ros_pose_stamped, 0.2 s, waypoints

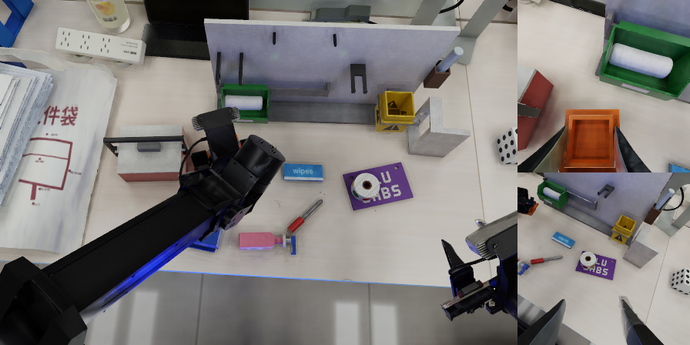R 263 -263 221, 73 30 -61, 48 -86 15, 53. L 433 83 69, 69 19 -70, 32 -95 6, 43. Camera 162 13 759, 31 1 -95, 5 -100 1
right_pose: {position: {x: 0.2633, y: -0.2632, z: 0.2209}, orientation: {x: -0.859, y: -0.259, z: -0.439, w: 0.044}}
right_gripper: {position: 0.0529}
left_pose: {position: {x: 0.4325, y: 0.0826, z: 0.0686}, orientation: {x: -0.908, y: -0.159, z: -0.385, w: 0.037}}
left_gripper: {position: 0.0428}

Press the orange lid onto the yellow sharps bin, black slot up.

right_pose: {position: {x: 0.3012, y: -0.1998, z: 0.2417}, orientation: {x: -0.688, y: -0.593, z: -0.398, w: 0.130}}
right_gripper: {position: 0.0519}
left_pose: {position: {x: 0.3749, y: 0.0314, z: 0.1379}, orientation: {x: -0.836, y: -0.192, z: -0.464, w: -0.222}}
left_gripper: {position: 0.0314}
